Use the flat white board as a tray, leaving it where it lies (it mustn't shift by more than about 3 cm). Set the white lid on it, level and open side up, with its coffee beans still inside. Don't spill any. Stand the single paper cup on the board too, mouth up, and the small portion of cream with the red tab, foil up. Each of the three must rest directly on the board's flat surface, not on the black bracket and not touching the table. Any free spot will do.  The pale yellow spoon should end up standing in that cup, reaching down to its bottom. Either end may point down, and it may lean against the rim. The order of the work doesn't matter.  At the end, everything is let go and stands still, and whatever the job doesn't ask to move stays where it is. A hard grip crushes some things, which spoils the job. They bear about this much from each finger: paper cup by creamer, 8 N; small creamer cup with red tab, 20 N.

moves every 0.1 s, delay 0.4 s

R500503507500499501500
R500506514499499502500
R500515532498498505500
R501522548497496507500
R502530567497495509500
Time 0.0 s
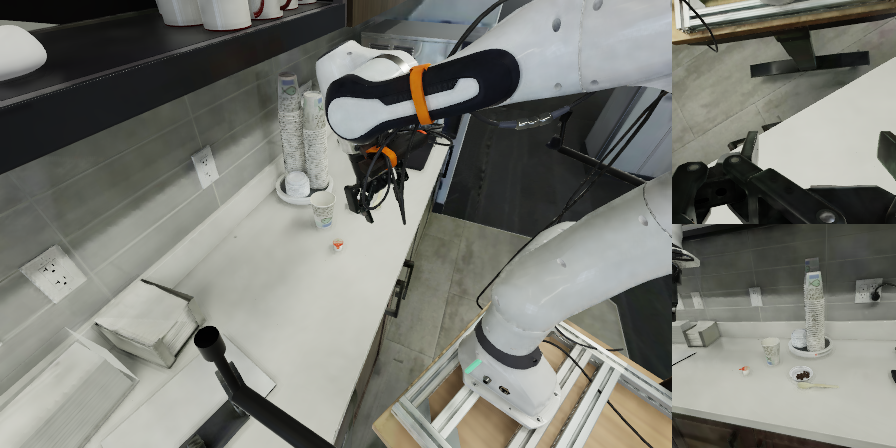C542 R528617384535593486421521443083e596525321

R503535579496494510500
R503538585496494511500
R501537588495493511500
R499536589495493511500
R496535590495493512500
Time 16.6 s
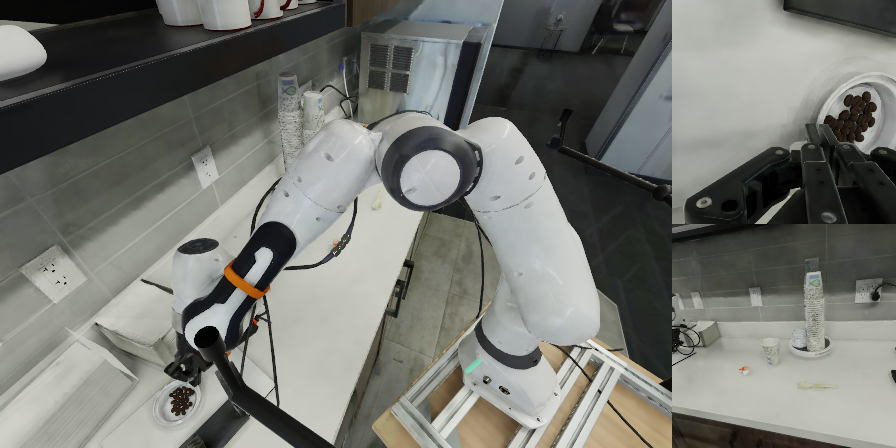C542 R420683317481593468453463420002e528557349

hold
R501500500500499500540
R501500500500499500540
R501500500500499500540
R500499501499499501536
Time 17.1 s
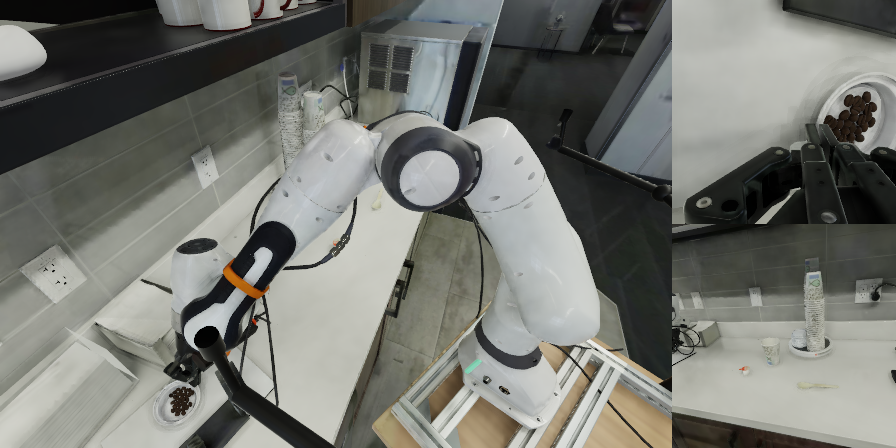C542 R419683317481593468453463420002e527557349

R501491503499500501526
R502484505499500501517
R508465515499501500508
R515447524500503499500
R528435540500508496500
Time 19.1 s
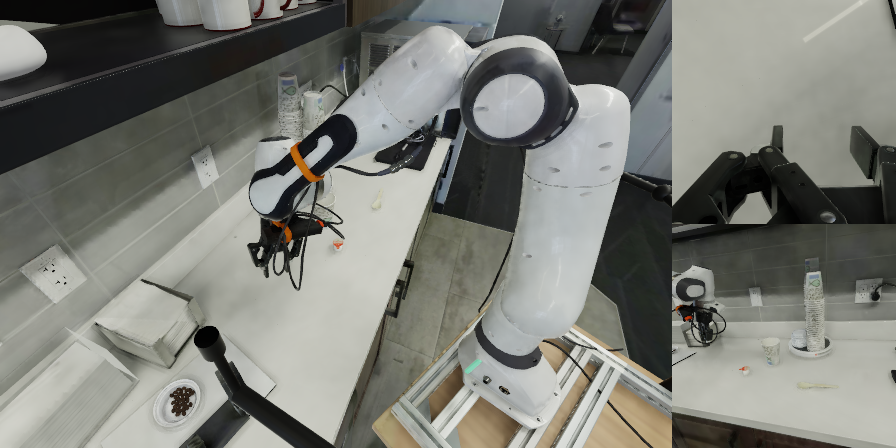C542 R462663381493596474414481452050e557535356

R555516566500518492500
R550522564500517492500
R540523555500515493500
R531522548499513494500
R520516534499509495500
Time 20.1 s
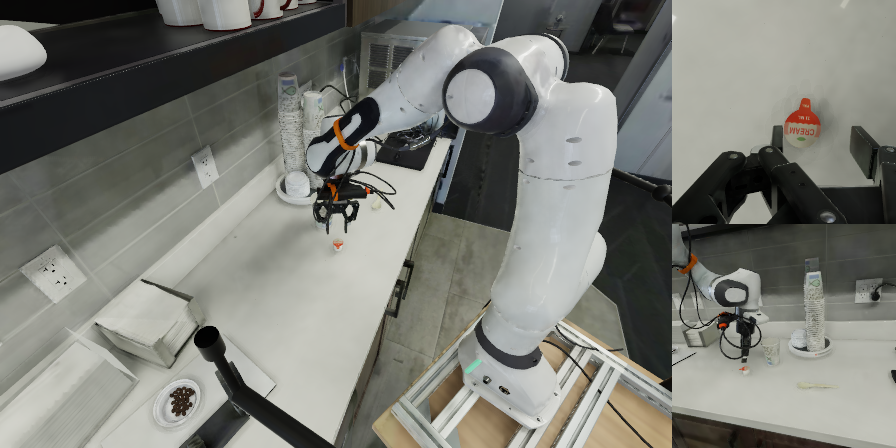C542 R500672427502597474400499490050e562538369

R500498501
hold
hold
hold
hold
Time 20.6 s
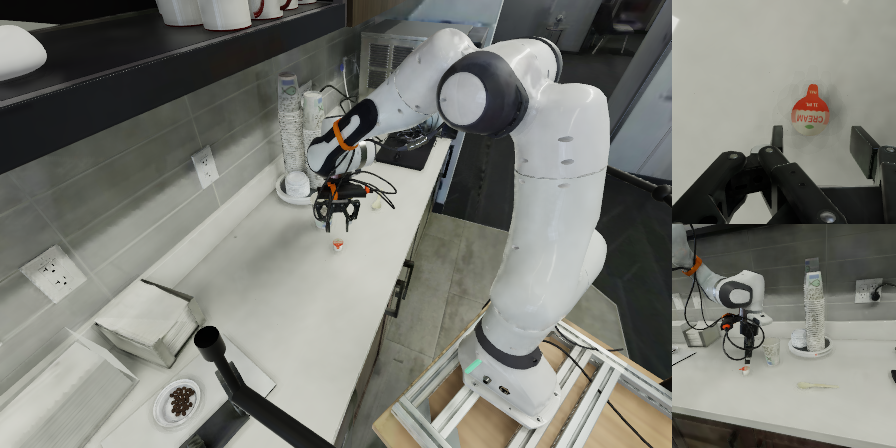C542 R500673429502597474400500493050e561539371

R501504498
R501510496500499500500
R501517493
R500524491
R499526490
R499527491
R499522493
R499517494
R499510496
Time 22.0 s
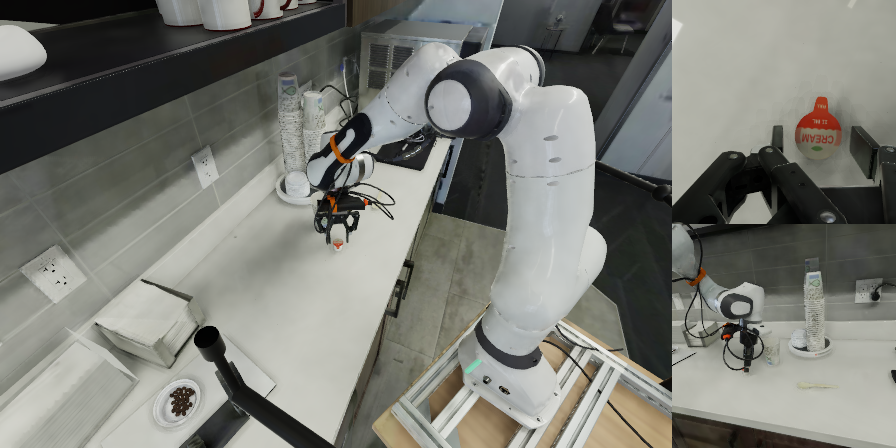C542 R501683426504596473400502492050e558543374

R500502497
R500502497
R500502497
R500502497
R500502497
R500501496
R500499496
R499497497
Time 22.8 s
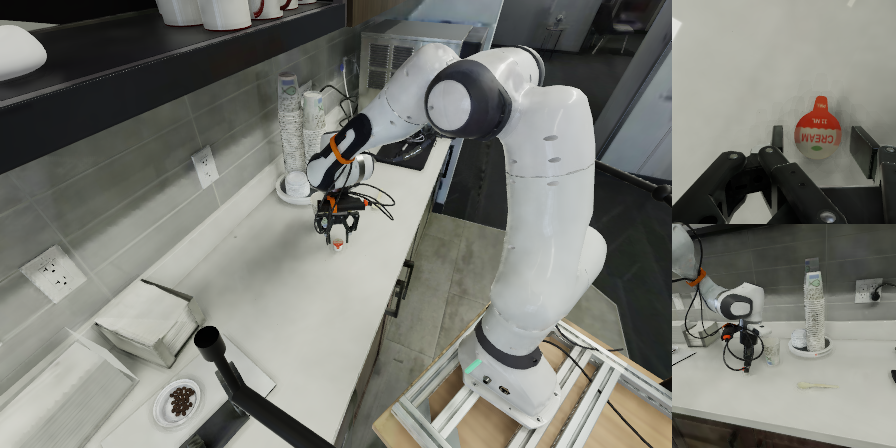C542 R501683427504596473400502492050e558543374

R499496498
R499496499
R499497499
R499498499
hold
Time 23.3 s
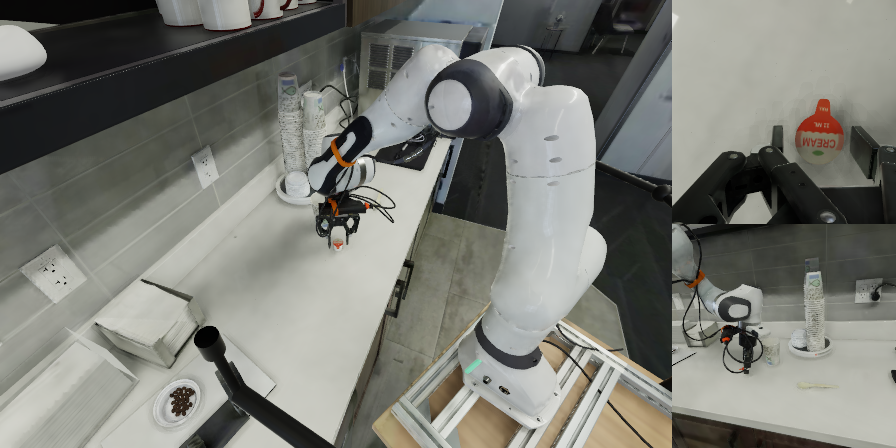C542 R501684426503597475400500491050e558542374

hold
hold
hold
hold
R501500500499500499485
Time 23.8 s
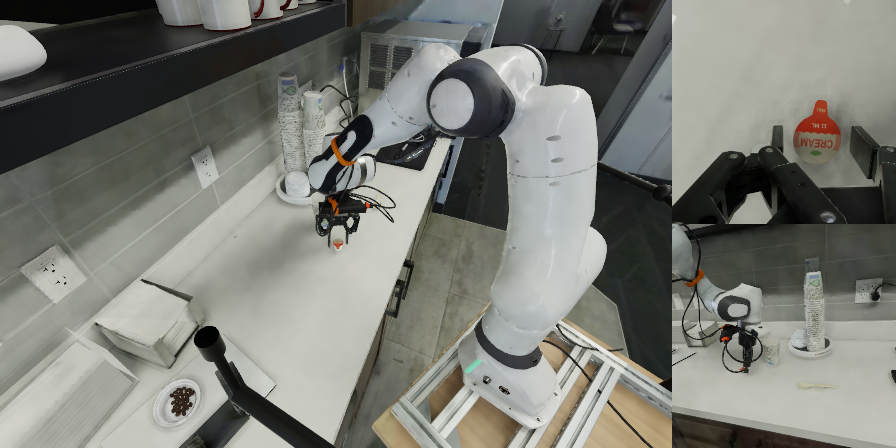C542 R500684426502597475400500491050e558542373

R501500500499500499485
R501500500499500499488
R501499500
hold
hold
R501495500
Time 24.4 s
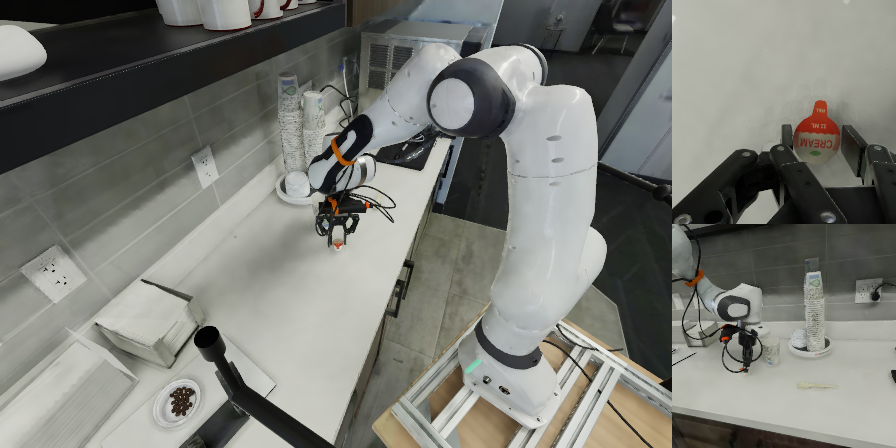C542 R500683426502597475400500491036e558542373

R501492500
R500482500
R500474501
R500473501
R500476502
R501485502
R502493502
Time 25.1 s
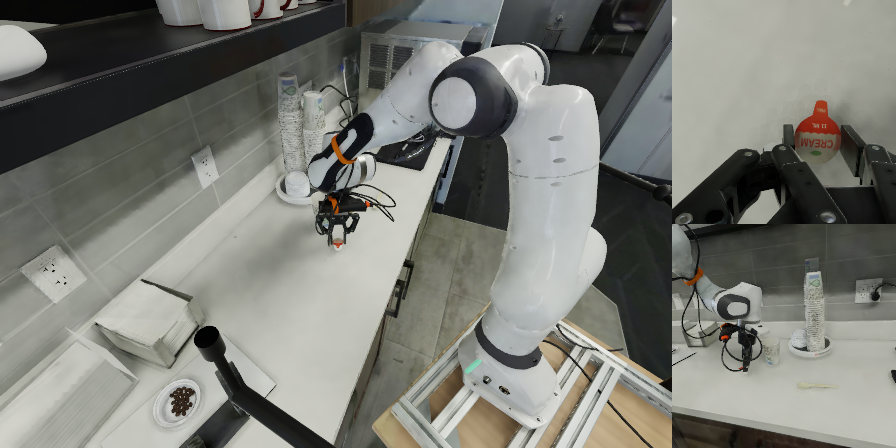C542 R500681425502597474400500491035e559541373

R503498502
R503500502
R502500502
R501500502
R501500502
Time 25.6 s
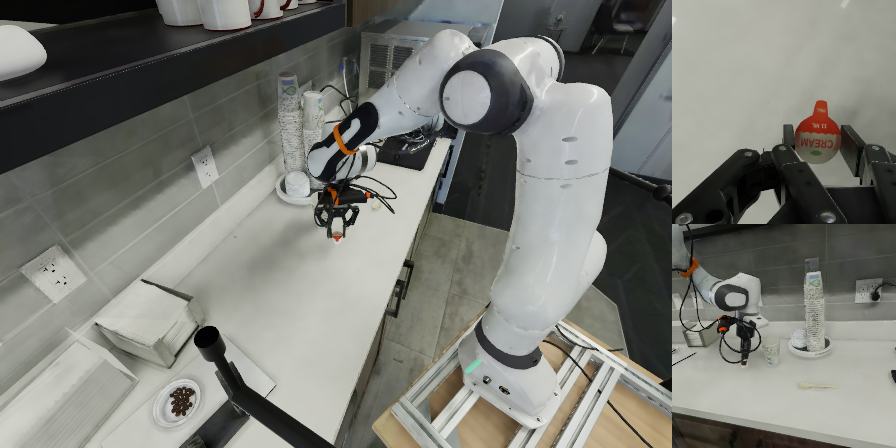C542 R500675425501597474400499491035e561538370

R501500502
R500500502
R500500503
R500500503
R500500503
R499500502
R499500502
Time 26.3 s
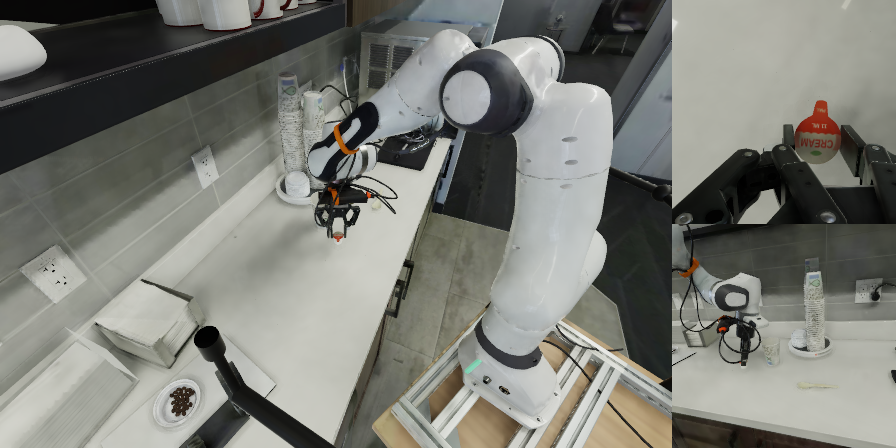C542 R501675425502596473400500492035e561538370

R499500502
R499500502
R499500502
R500500502
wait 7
R496500494
R493497487
R484491470
R476486454
R470480438
R470477429
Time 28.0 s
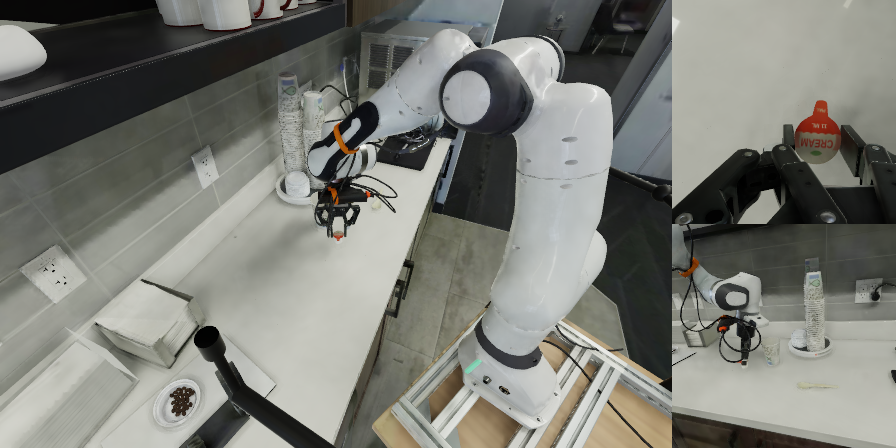C542 R500674425503596474400500492035e561538369

R471478424
R473480424
R474485424
R473490425500502503500
R472494426500502503500
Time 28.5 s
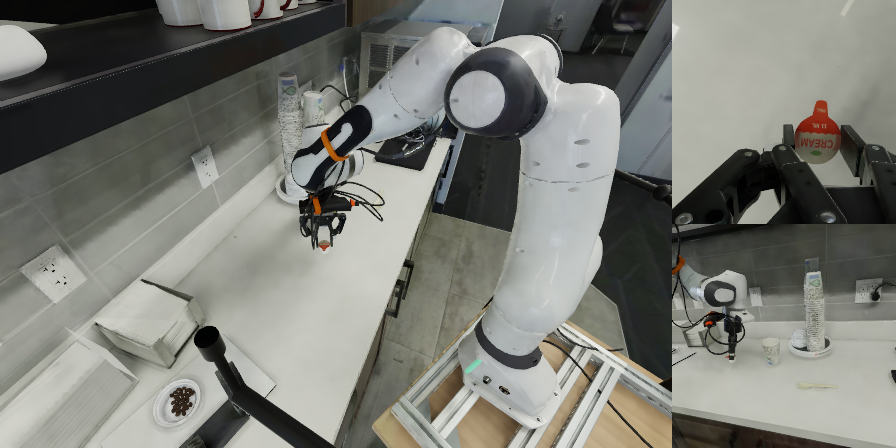C542 R489671410504596474400502490035e560536364

R471497427500502503500
R470498428500502503500
R469499428500502503500
R468499429500503504500
R466501429499503503500
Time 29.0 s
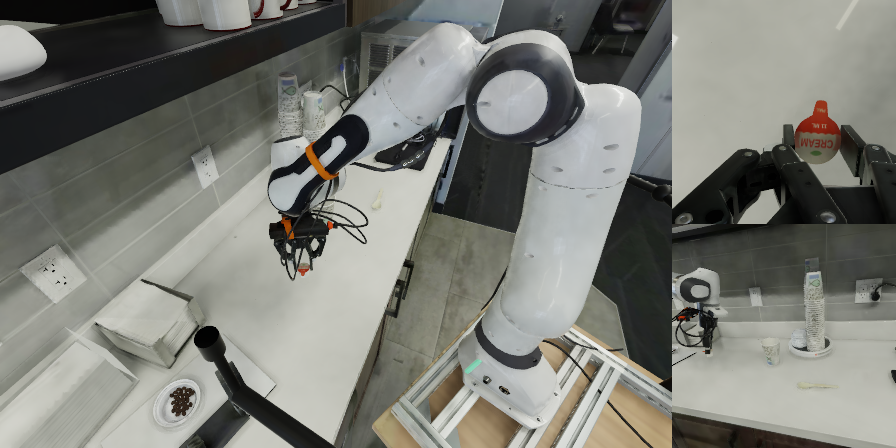C542 R475666383506596474401503489035e559533355

R465502429499503503500
R462503430498502503500
R460503430498502503500
R459504431498502502500
R462514439
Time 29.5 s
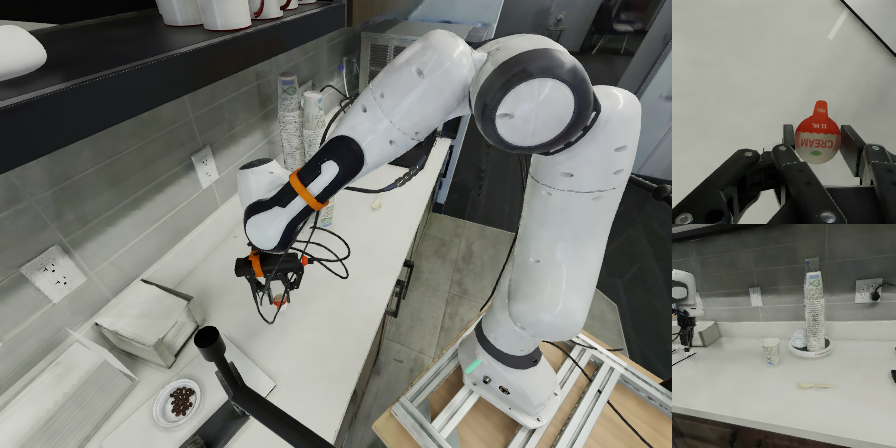C542 R463665356505597476401503489035e556534349

R465524448
R473536465
R479543478
R485541489
R489535496
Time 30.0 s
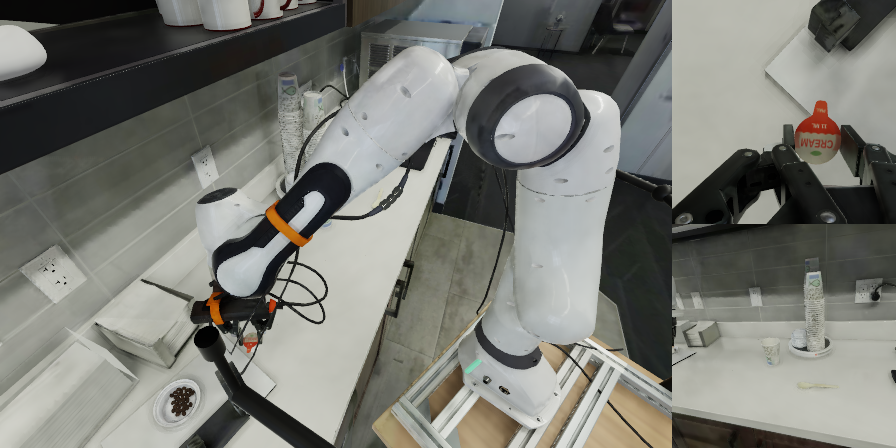C542 R451666330504597474400502490035e548537345

R491525499
R492518500
R493510500
R494505499
R495502499
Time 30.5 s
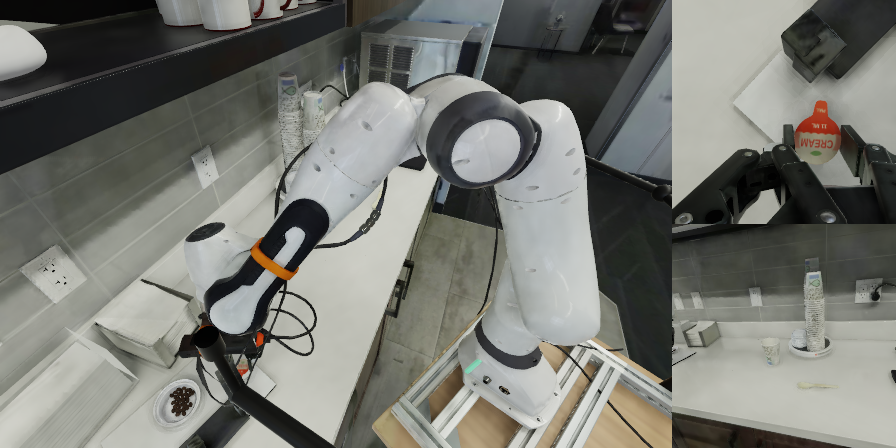C542 R446678323505596474400502491035e539544346

R496503499
R496503500
R496503500
R496503500
R496503500
R497503500
R499502500
R500502500
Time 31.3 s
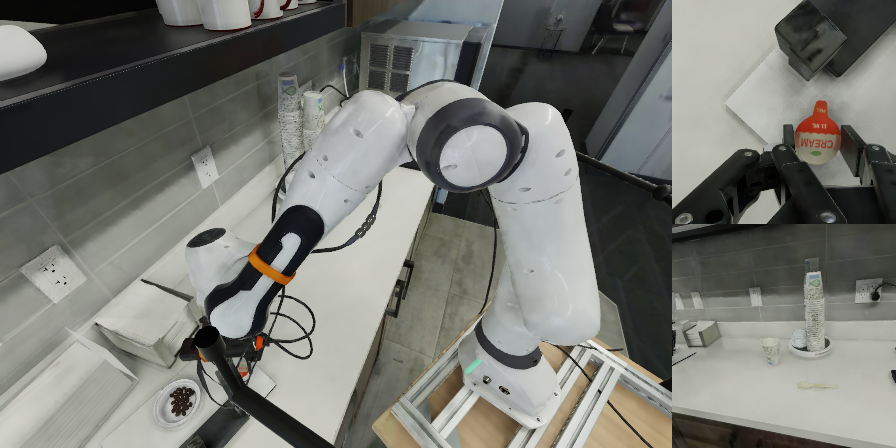C542 R445681323504596473400502491035e537546346

R501502500
R501502500
R501502500
R502502500
R502502500
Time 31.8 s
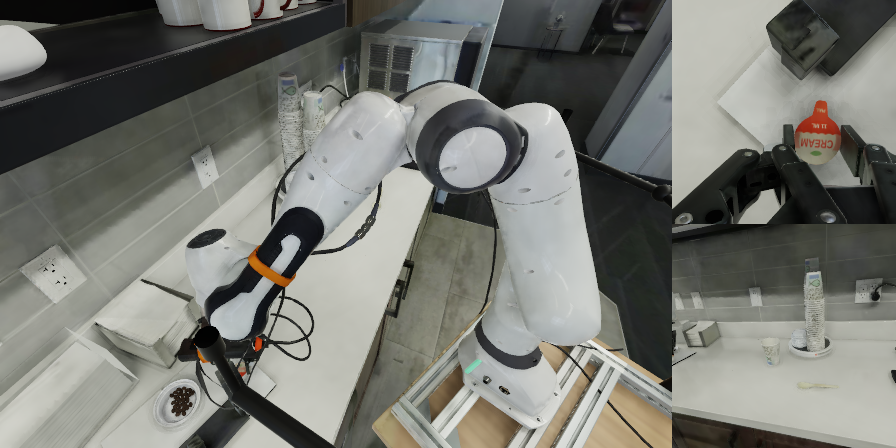C542 R444681323503596474400500491035e536546346

R502502500
R502502500
R502502500
R502502500
R502502500
R502502500
R502502500500500500540
R502502500500500500540
R501501500500500500540
R500498500500500500536
R499488500500499500527
R499480500500499501518
R503464510498502502508
R507449520496504503500
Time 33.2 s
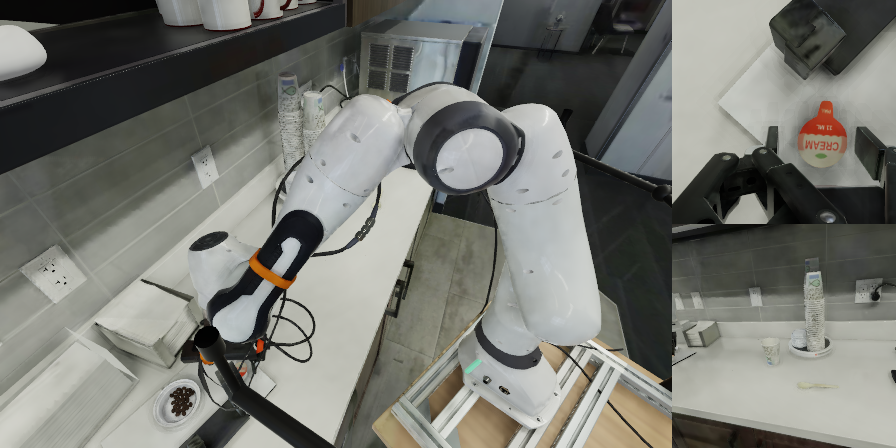C542 R445683323503596474400501491061e536547346

R517441541492509504500
R529438558487512505500
R538440570485513506500
R542443574484514507500
R543446571484514508500
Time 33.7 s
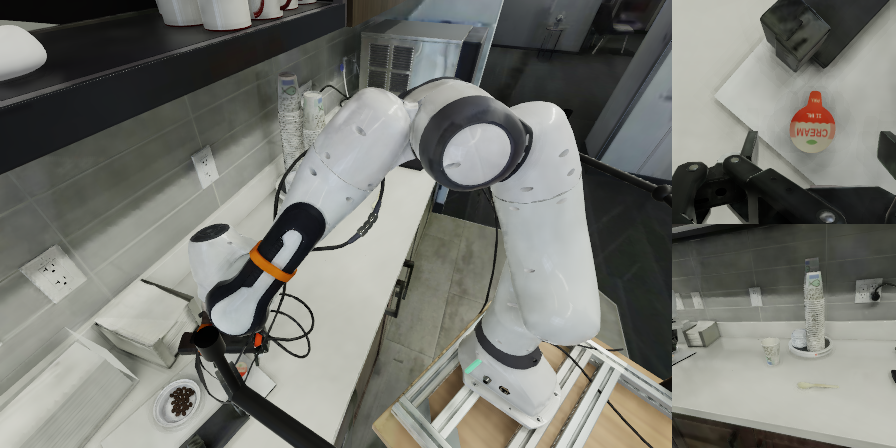C542 R443678326499596473400498495083e539544347

R541447567484514509500
R540451565483514509500
R538455566483514510500
R537462568483515510500
R535469570483515511500
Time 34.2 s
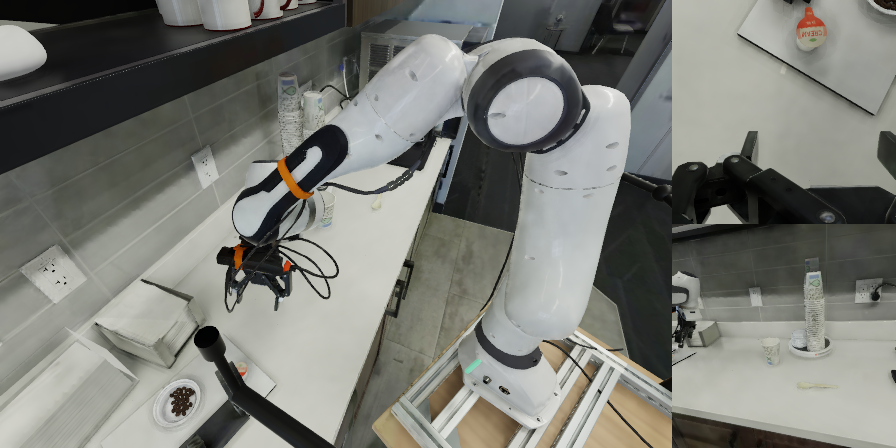C542 R453661354484590459402490516083e556534352

R533476571483515511500
R531481571482515512500
R528483573482515512500
R524485576482514513500
R520486579482514513500
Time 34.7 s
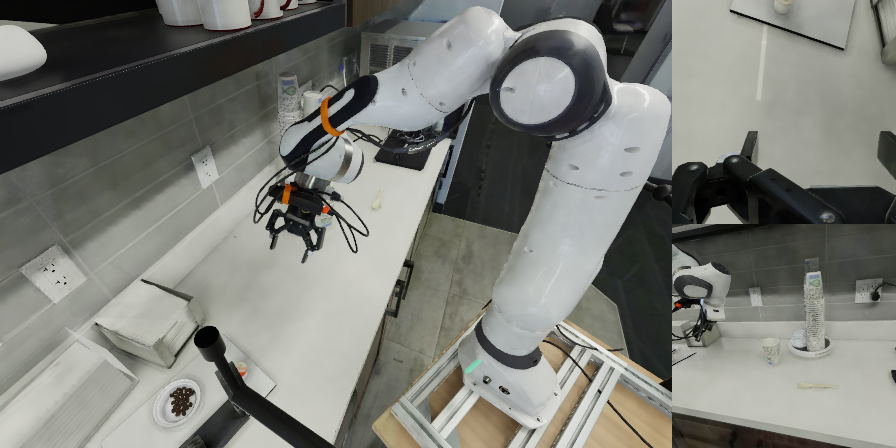C542 R468651384465579449409486540083e567530356

R518487581483515514500
R518488583483515514500
R518487585483515514500
R518487586483514514500
R519486588483515515500
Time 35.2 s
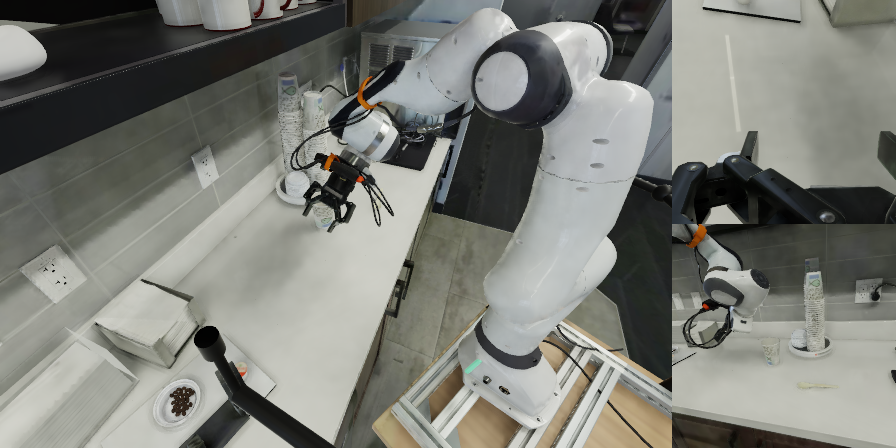C542 R484649412446564446422487561083e571534367

R518493588483515515500
R517499588482516514500
R508521568484514513500
R498540548486512512500
R489545526489508511500
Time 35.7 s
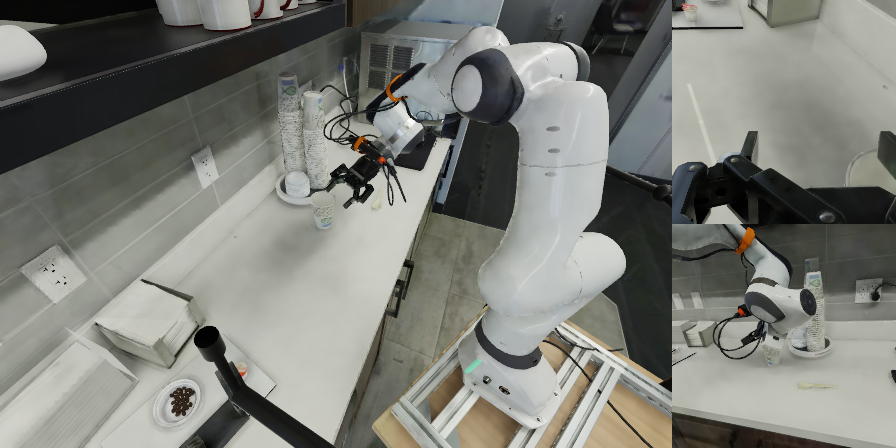C542 R497649442428547450439491579083e574544385

R484542513491505510500
R483525509495503509500
R486510511498503508500
R489494513500502507500
R492485514501502507500
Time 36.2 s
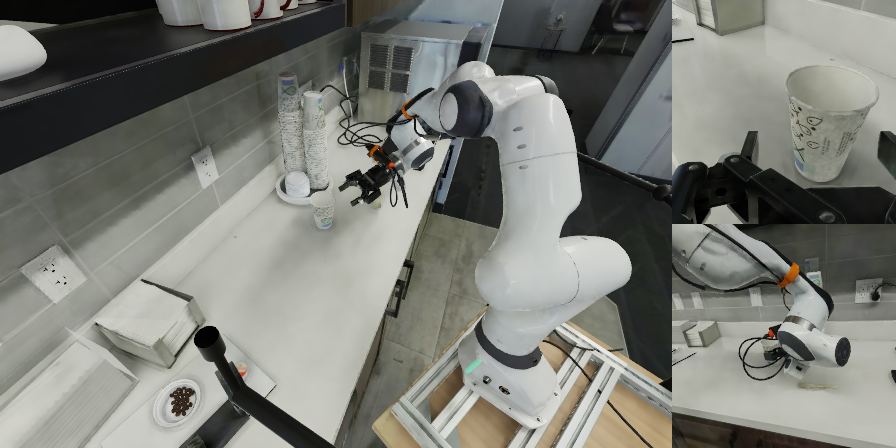C542 R504663460416533457455500589083e578560400

R493481514502501506500
R493480513502501506500
R493481511501501506500
R494482510501501506500
R494483509501501506500
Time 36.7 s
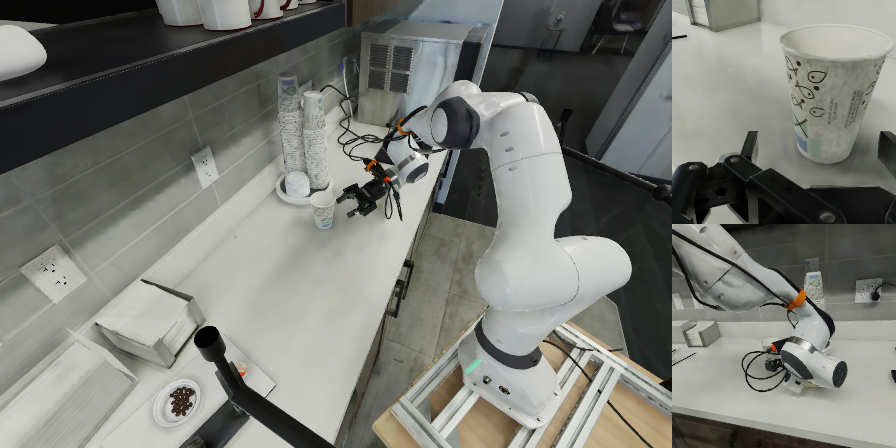C542 R501675459414528457456504590083e577569406

R494483509501501506500
R494483509501501506500
R494483509501501506500
R494483509501501506500
R496485508501501506500
R498488505500501504500
R500493502
R500496500
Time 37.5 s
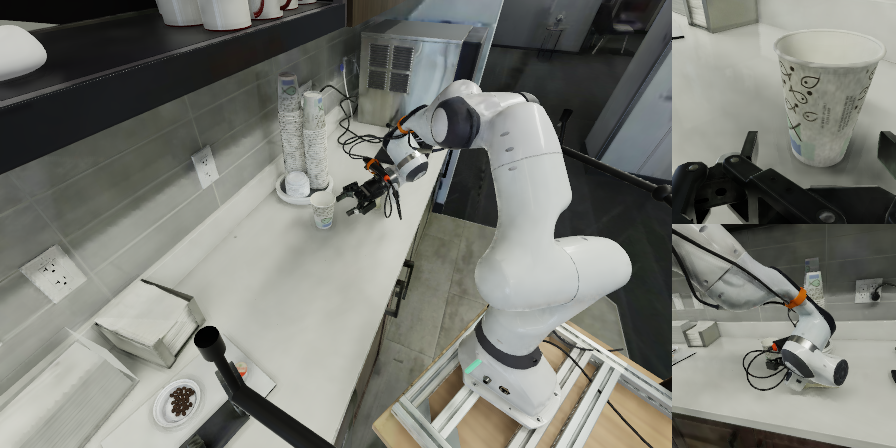C542 R500674460414528458457503590083e577569406

R499497499
R499497498
R499497498
R499497499
R499497499
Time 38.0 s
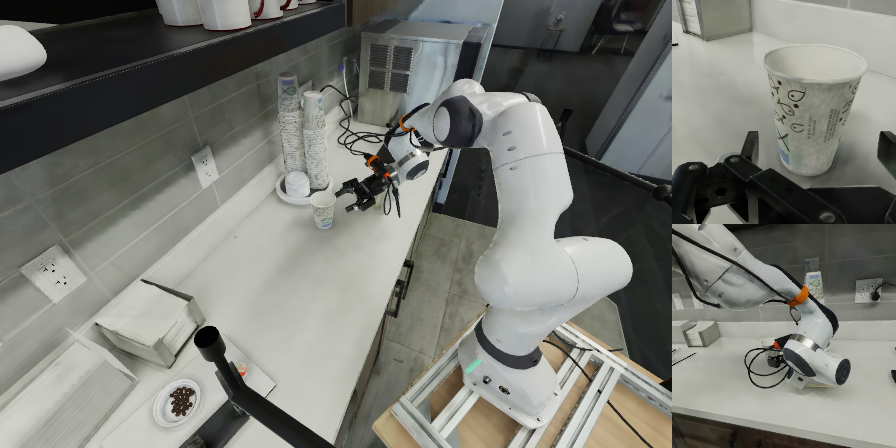C542 R500671462412525459458501591083e578569406

R499497499
R500497499
R500497499
R500498499
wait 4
R496504498
R492508497
R484514494
R479520492
R476521492
R475521492
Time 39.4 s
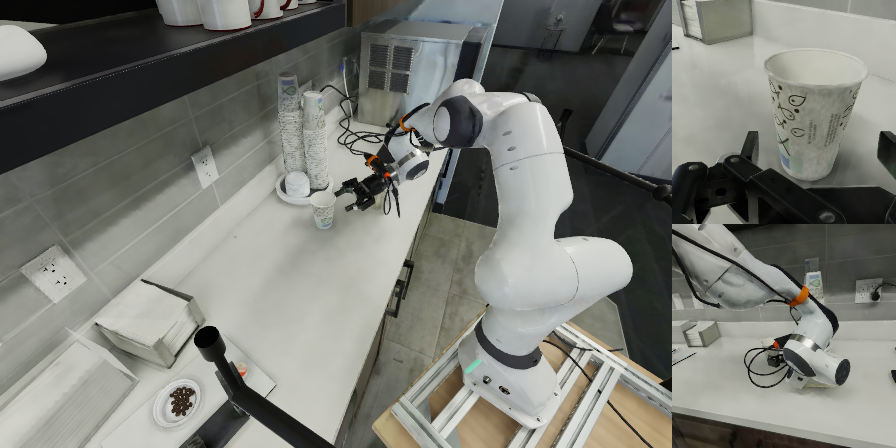C542 R499670462412524459458501591083e578569406

R475516493
R477512494
R478510495502500498500
R480509495502500498500
R483509496502501498500
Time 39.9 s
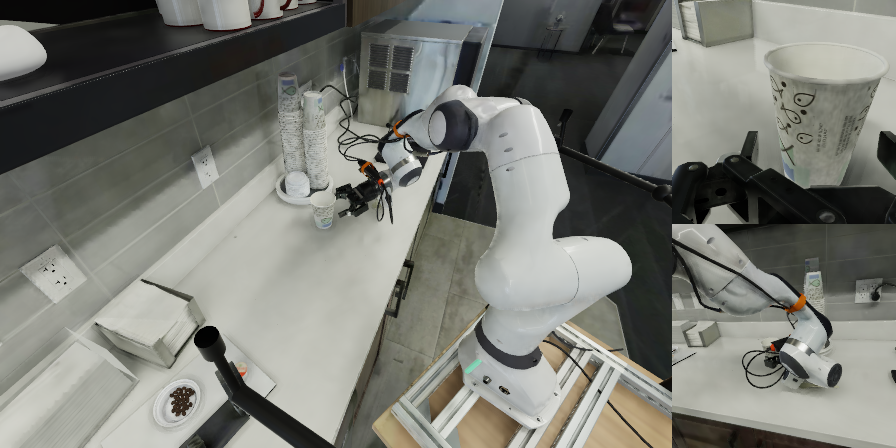C542 R494674459412522458457501590083e576572407

R486510497502501497500
R490509498502501497500
R494508499501501497500
R496507500501501497500
R497507501501501497500
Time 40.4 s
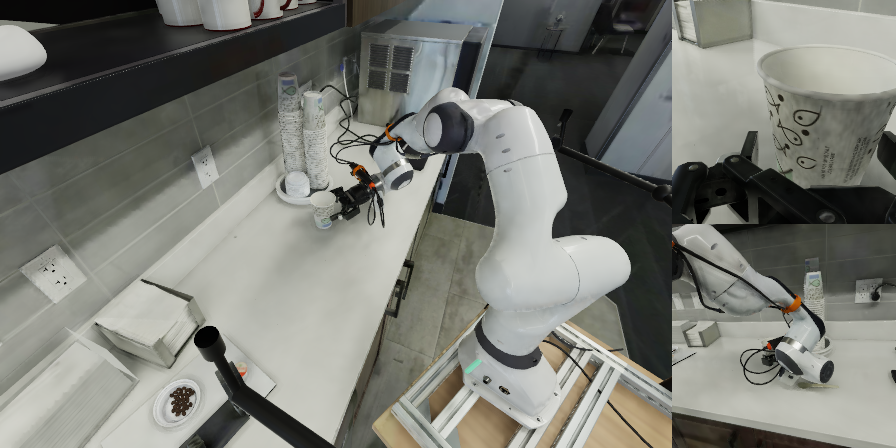C542 R486676456412521458457500590083e573573407

R498507501501501497500
R498507501501501497500
R498507501501501497500
R498507501501501497500
R498507501501501497500
R497506500
R497504499
R498502498
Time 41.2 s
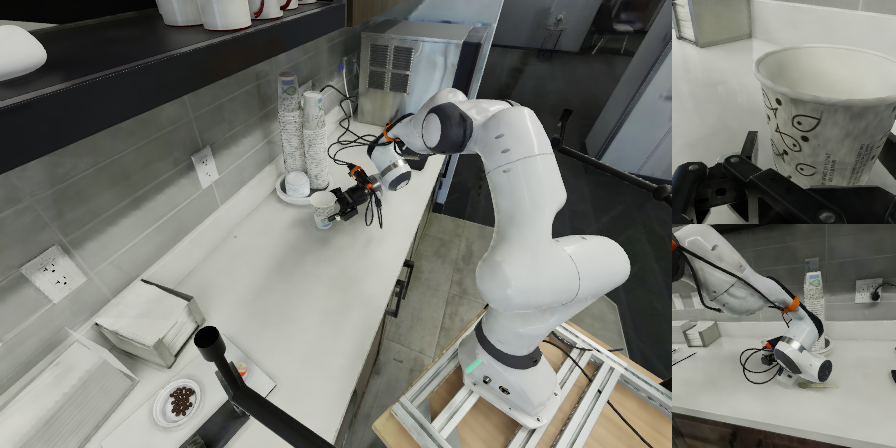C542 R484676456412522458457500590083e572573407

hold
hold
R503500500
R503500500
R503499500
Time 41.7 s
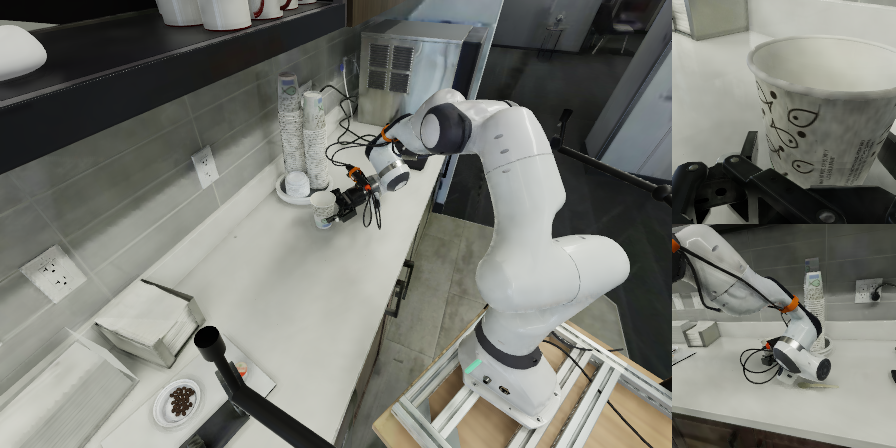C542 R483678456412524459457500591083e571573406

R503499500
R502499500
R502499500
R502499500
R502499500
R502499500
R502499500
R502499500
R502499499
R501499499
R501499499
R501499499
R501498499500499501493
R500498498500499501493
R500498498500499501495
R500498498
R500493498
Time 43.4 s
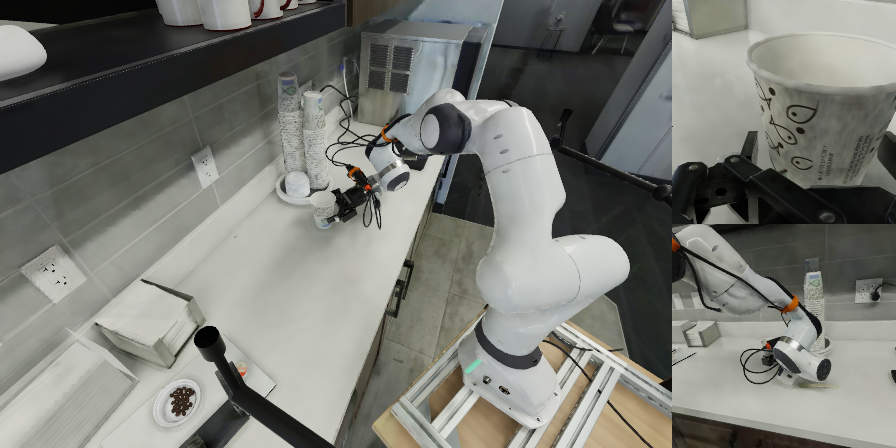C542 R484678456412525459458501591083e571573406

R500489498
R500482498
R500476498
R501468498
R501462497
R502463495
R503466494
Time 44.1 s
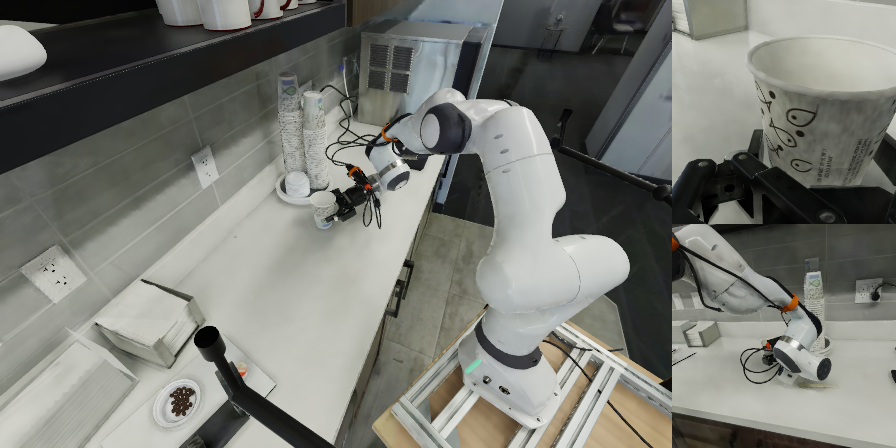C542 R484677456412524459458500591076e571573406

R504476493
R504485493
R504491493
R504494494
R503495494
